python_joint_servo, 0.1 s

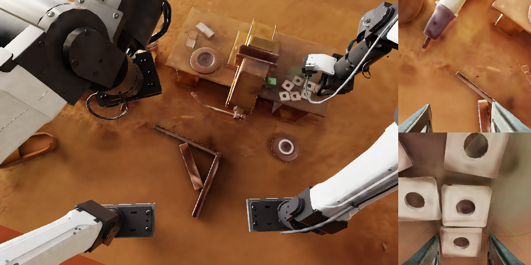R joints -24 122 88 -57 0 -94, 363 -391 125, 0 0 -100, 94 -35 0, 41. L joints -29 80 77 -69 -17 -41, 281 128 306, 39 11 -92, 25 -97 -1, 50. Camera 82 11 650, 27 -2 -96, -4 -100 1
right.servo_j([-0.412, 2.122, 1.544, -0.988, -0.002, -1.633])
right.gripper.move(0.041)
left.servo_j([-0.506, 1.404, 1.338, -1.202, -0.288, -0.723])
left.gripper.move(0.050)

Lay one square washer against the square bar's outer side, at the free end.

right.servo_j([-0.420, 2.133, 1.538, -0.981, -0.002, -1.638])
